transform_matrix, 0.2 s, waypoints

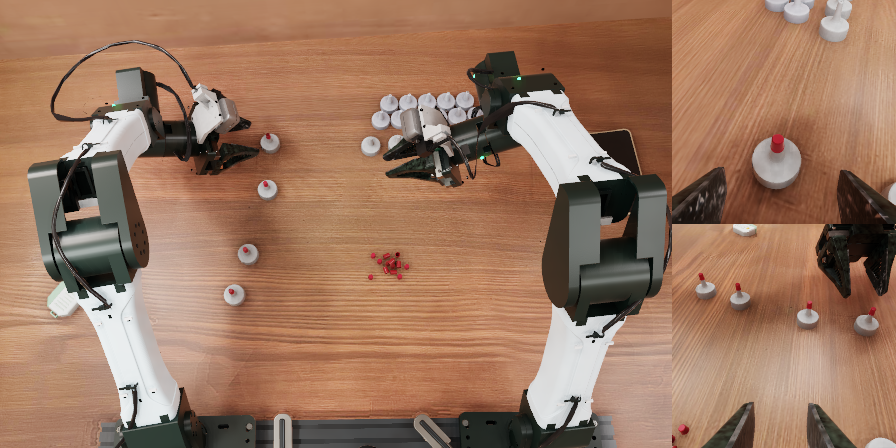R 384 -59 133, -10 90 -42, 99 11 -1, 27. L 475 174 50, 23 -84 -48, -96 -29 4, 55. Camera 27 9 911, 32 2 -95, -1 -100 -3
right matrix: -0.040 0.994 -0.099 0.384 0.422 0.107 0.900 -0.059 0.906 -0.006 -0.424 0.133; gripper: 0.027
left matrix: 0.174 -0.958 0.230 0.475 -0.453 -0.285 -0.844 0.174 0.874 0.043 -0.484 0.050; gripper: 0.055

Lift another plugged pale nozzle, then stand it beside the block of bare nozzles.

right matrix: -0.027 0.994 -0.106 0.381 0.418 0.108 0.902 -0.059 0.908 -0.020 -0.419 0.128; gripper: 0.026
left matrix: 0.152 -0.961 0.231 0.479 -0.433 -0.275 -0.858 0.175 0.888 0.031 -0.458 0.058; gripper: 0.056
